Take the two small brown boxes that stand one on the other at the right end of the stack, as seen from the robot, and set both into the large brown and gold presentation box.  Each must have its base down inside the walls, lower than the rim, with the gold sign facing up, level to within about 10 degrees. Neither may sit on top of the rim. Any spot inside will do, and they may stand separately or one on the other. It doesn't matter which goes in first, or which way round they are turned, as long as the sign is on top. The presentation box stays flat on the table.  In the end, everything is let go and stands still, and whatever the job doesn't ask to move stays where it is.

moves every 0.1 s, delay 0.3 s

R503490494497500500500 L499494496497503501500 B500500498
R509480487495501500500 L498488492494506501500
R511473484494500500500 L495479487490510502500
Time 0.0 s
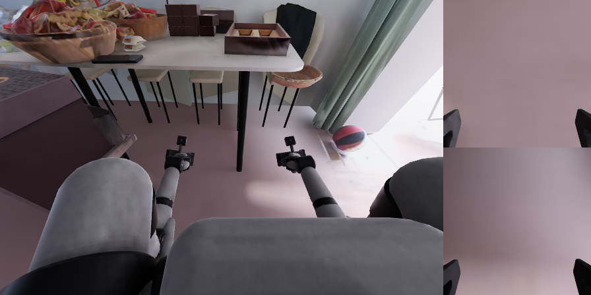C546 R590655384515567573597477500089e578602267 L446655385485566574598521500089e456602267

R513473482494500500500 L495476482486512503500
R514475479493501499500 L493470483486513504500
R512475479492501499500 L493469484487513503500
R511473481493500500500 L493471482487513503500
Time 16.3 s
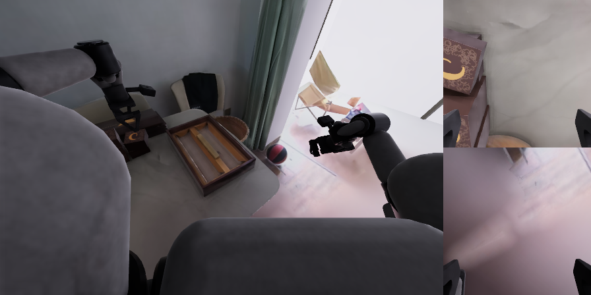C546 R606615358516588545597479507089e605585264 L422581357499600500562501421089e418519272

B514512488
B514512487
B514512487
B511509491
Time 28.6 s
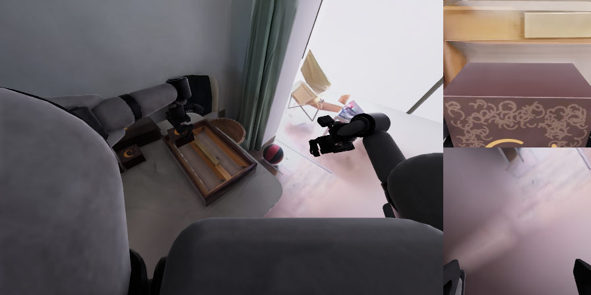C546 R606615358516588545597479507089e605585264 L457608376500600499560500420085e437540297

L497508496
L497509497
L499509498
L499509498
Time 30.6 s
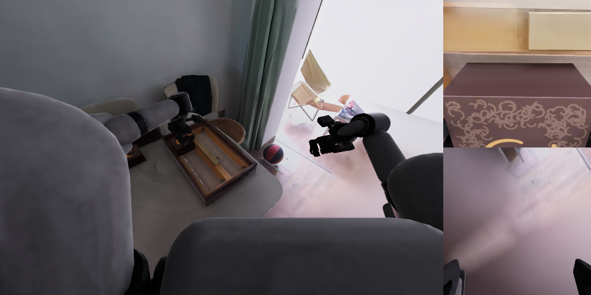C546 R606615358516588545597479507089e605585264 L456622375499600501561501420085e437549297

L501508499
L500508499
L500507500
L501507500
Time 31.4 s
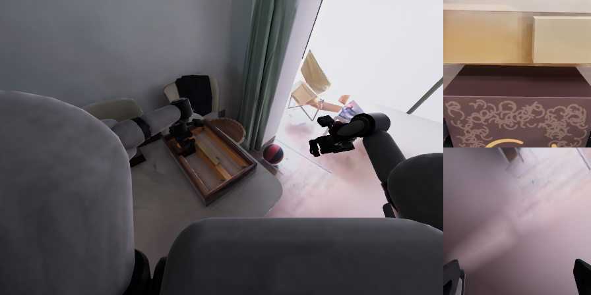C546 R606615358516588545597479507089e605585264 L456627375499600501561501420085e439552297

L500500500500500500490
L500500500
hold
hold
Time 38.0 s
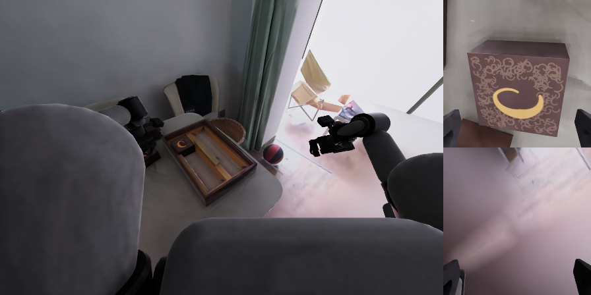C546 R606615358516588545597479507089e605585264 L416617362484598513576520438089e418543278

L500498500
L500498500
hold
hold
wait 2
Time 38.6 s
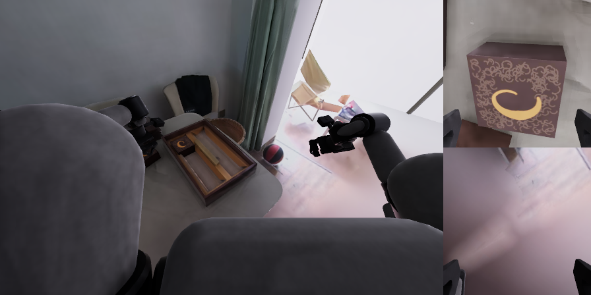C546 R606615358516588545597479507089e605585264 L417616362484598513576520438089e418544278

hold
L501502500
L502505501
L502507501
L502506499
L500507498
L498507499
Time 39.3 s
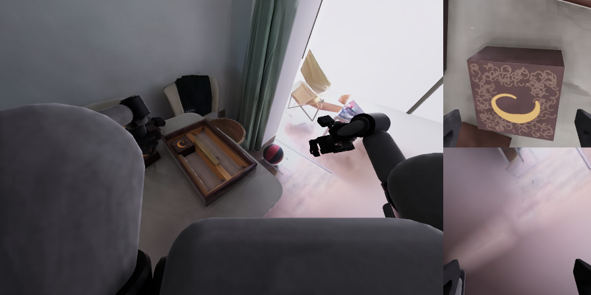C546 R606615358516588545597479507089e605585264 L418617363484598513576521438089e419544278

L499509499
L499510499
L499508499
L497506502
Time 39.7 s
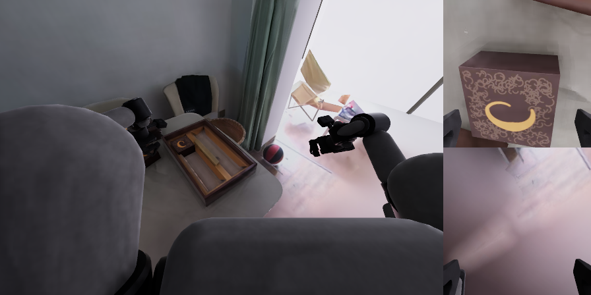C546 R606615358516588545597479507089e605585264 L419619363485598513576520438089e419546279

L494504504
L494503504
L495502504498501499500
L496503505497501497500e505495507
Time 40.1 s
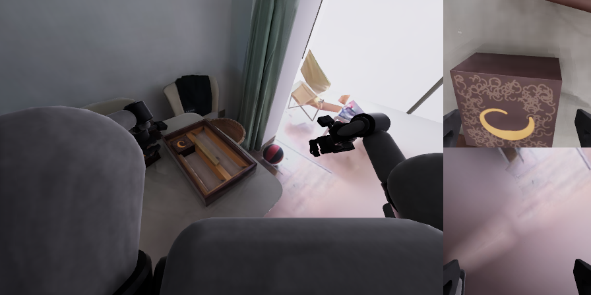C546 R606615358516588545597479507089e605585264 L418622363484598513576520438089e419547279

L498501504
L499502502498501497500
L500506500496501494500
L500508499495500494500
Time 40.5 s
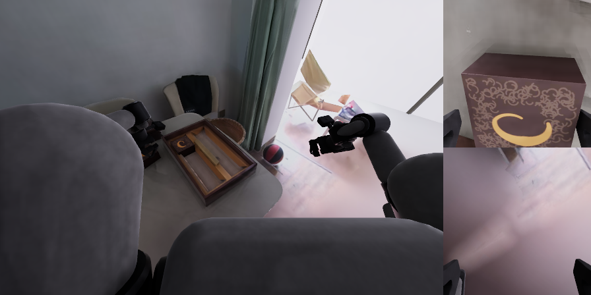C546 R606615358516588545597479507089e605585264 L415623365485598511576519438089e421547281

L501508499495500495500
L504507499495502495500
L503505499497502497500
L501505499498501498500
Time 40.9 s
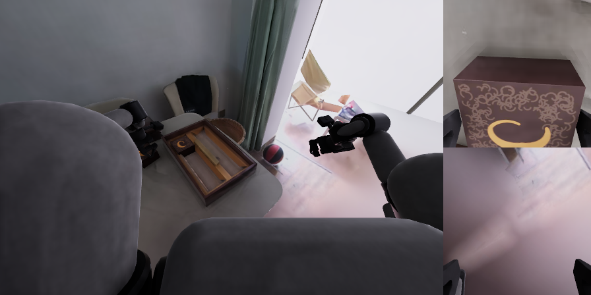C546 R606615358516588545597479507089e605585264 L415625365492599506578510438089e422546283

L502506498497501497500
L502507497497501497500
L502505499498501498500
L501503499499501498460
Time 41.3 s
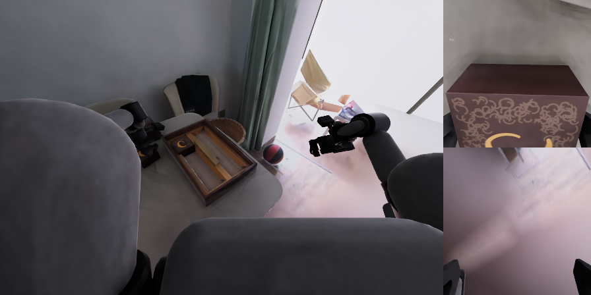C546 R606615358516588545597479507089e605585264 L416627365497600502578504437089e423547284

L500502499499501499460
L500501499499500499460
L499501498499500500460
L500501498499500500460
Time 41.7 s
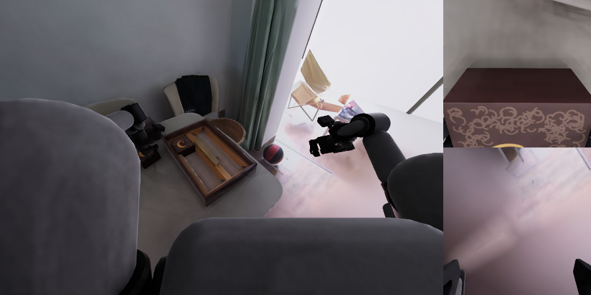C546 R606615358516588545597479507089e605585264 L416629365499600501577501437085e424548285

L500501498
hold
hold
hold
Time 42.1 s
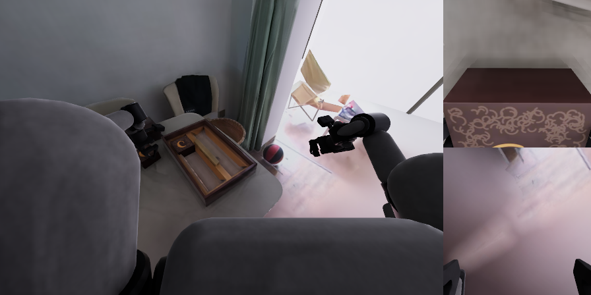C546 R606615358516588545597479507089e605585264 L416629365499600500578501437084e424548285

L500493500
L500485500
L501472502
L500461504
L500459505
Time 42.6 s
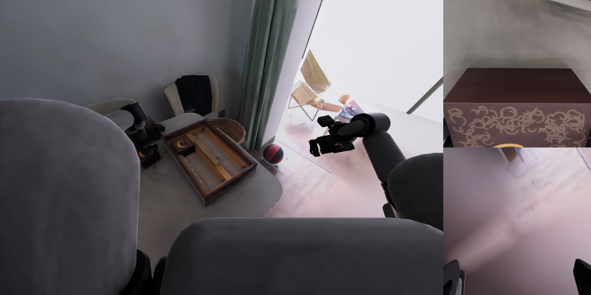C546 R606615358516588545597479507089e605585264 L417628364500600499577500437084e424547285

L500462504
L500466502
L501466502
L499477502
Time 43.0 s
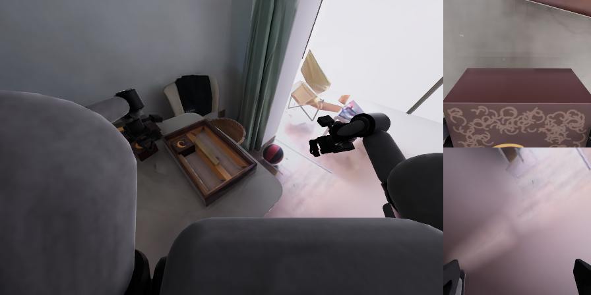C546 R606615358516588545597479507089e605585264 L417615365499600499577500437084e423540285

L498489501
L498498499
hold
hold
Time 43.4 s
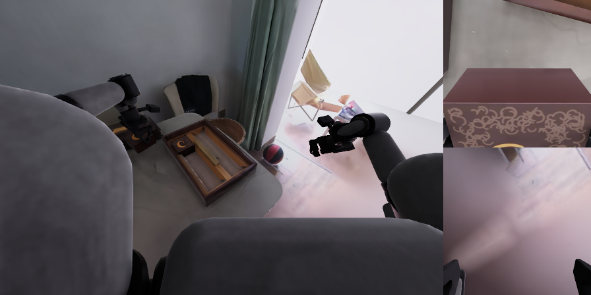C546 R606615358516588545597479507089e605585264 L418605366500600500577500437084e423534285

L511499502500503500490
L523498505500505500490
L534497509500507500490
L539494513501508500490
L540494513501508500490
L526495509501505500490
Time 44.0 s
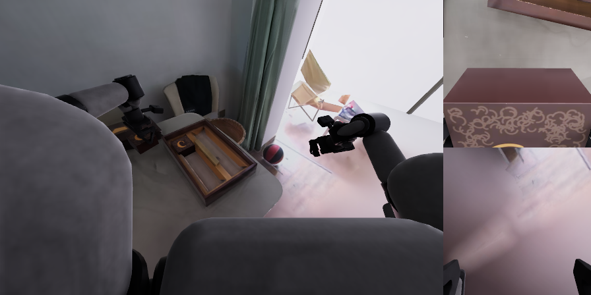C546 R606615358516588545597479507089e605585264 L422606366499600499575500434084e424534285

L526496508501505499490
L530497509501507500490
L535497510501508500490
L529496508501506499490
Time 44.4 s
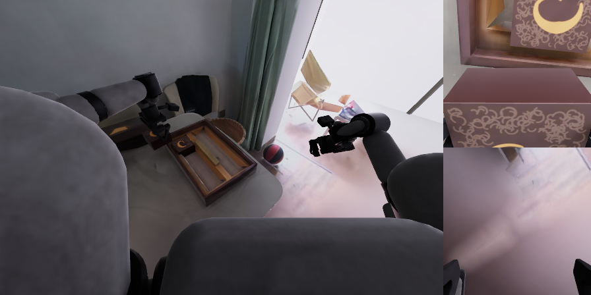C546 R606615358516588545597479507089e605585264 L435605370499600500569500427084e428535290

L521499507501503500490
L517503506
L519505505
L514504505500501500490
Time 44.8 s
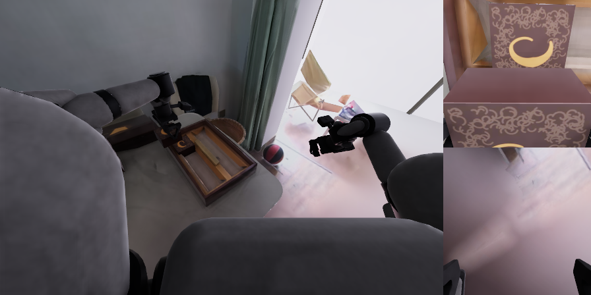C546 R606615358516588545597479507089e605585264 L446605373500600500562500422084e432536293

L509503504
L508502503
L508501504
L507502504
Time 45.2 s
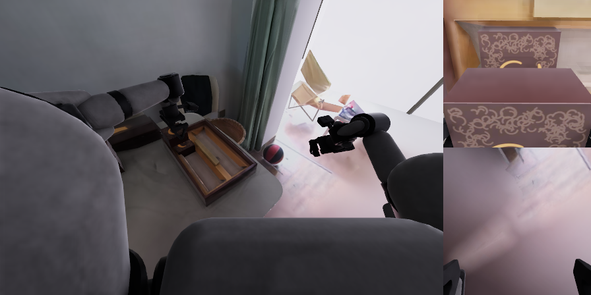C546 R606615358516588545597479507089e605585264 L453606375500600500561500421084e435537295

L506502503
L507502503501501500490
L504501503
L501500502
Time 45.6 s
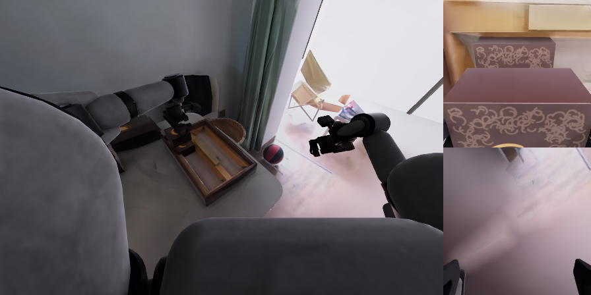C546 R606615358516588545597479507089e605585264 L456607375500600500561500421084e436538297

L499499502
L499499502
L499499502
L499499502
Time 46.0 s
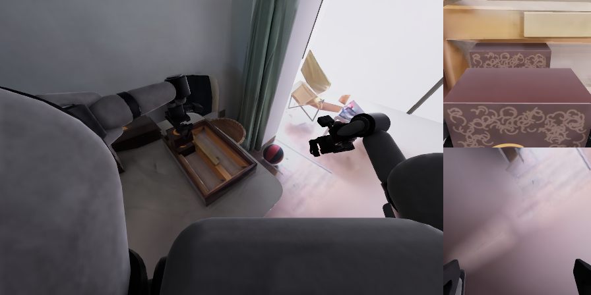C546 R606615358516588545597479507089e605585264 L457608375501600500560499420084e437539297

hold
hold
hold
L501502500
L503505499
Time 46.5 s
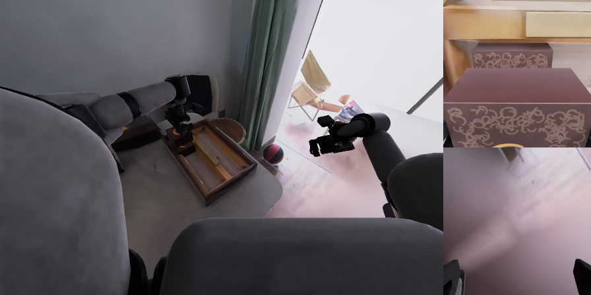C546 R606615358516588545597479507089e605585264 L457608376500600500560500420084e437539297

L504506498
L503504498
L502504499
L502504500
L502506500
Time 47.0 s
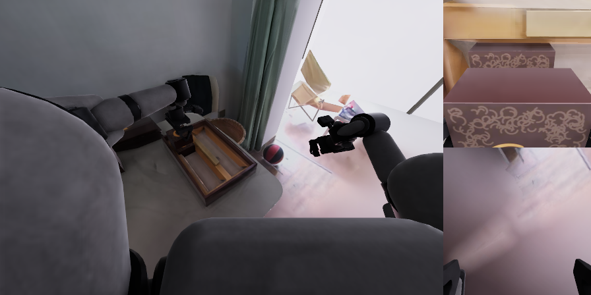C546 R606615358516588545597479507089e605585264 L457610375500600500560500420084e437540297

L502506500
L501506501
L500506501
L501504501
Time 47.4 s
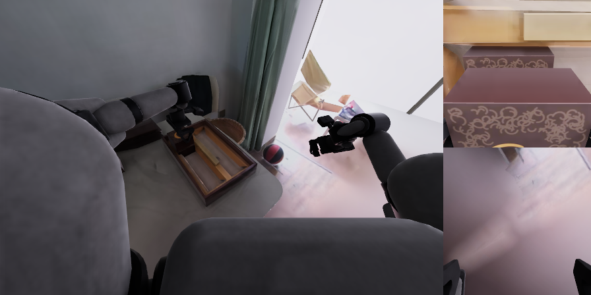C546 R606615358516588545597479507089e605585264 L457612375500600500560500420084e437541297

L502503501
L502503501
L501504501
L501504501
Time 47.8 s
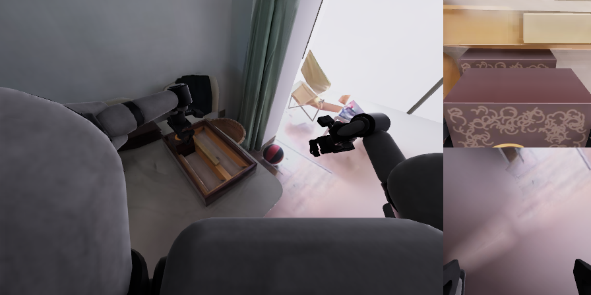C546 R606615358516588545597479507089e605585264 L457615375500600500561500420084e437543297

L500500500
L500500500
hold
hold
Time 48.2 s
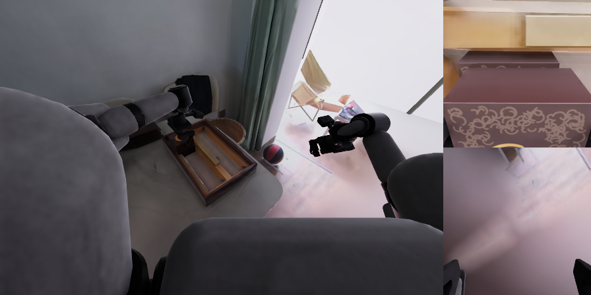C546 R606615358516588545597479507089e605585264 L457616375500600501561501420084e438544297

L500500500500500500514
L500500500500500500506
L500500500500500500505
hold
hold
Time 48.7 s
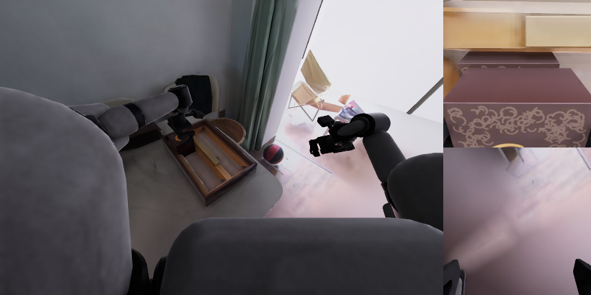C546 R606615358516588545597479507089e605585264 L457616375500600501560501420085e438544297

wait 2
L500495501
L499491501
L500488501
L500486500
L500484498
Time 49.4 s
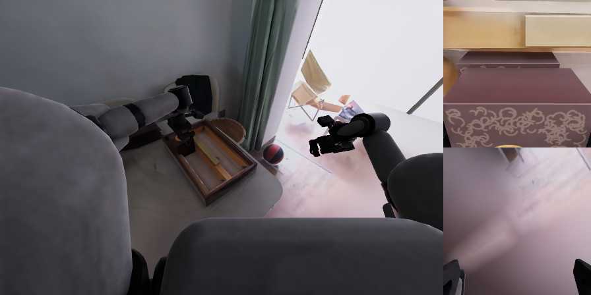C546 R606615358516588545597479507089e605585264 L457616375500600501560501420088e437544297

L500483497
L501475498
L502470497
L502457497
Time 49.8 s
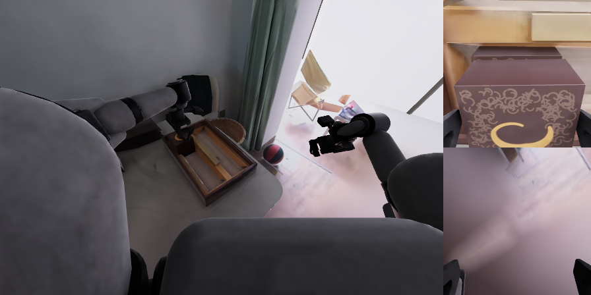C546 R606615358516588545597479507089e605585264 L456611377499600502560502420088e437540297

L502447497
L501464498
L501486499
L502503495
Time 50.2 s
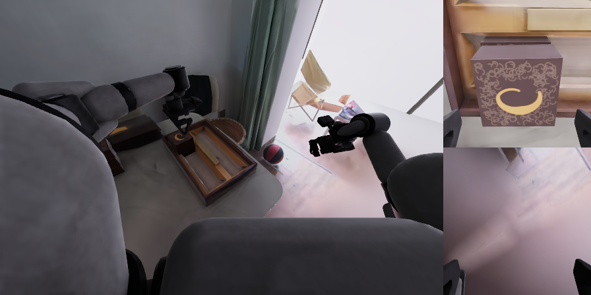C546 R606615358516588545597479507089e605585264 L456598376499600501560502420088e437533297

L502503494
L503502495
L502502495
L501501497
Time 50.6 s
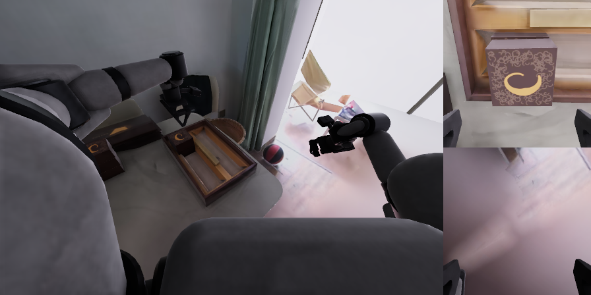C546 R606615358516588545597479507089e605585264 L456590377498600503560504420088e437528296

L501500498
hold
hold
hold
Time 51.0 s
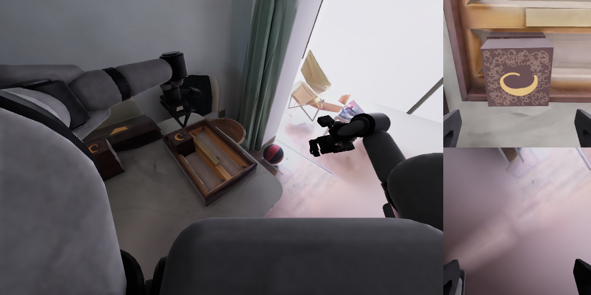C546 R606615358516588545597479507089e605585264 L457591376499600502560502420088e437528296

hold
hold
hold
hold
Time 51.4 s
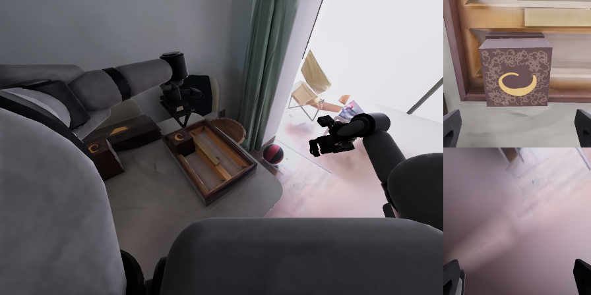C546 R606615358516588545597479507089e605585264 L457591376499600501561502420088e437528296

hold
hold
hold
hold
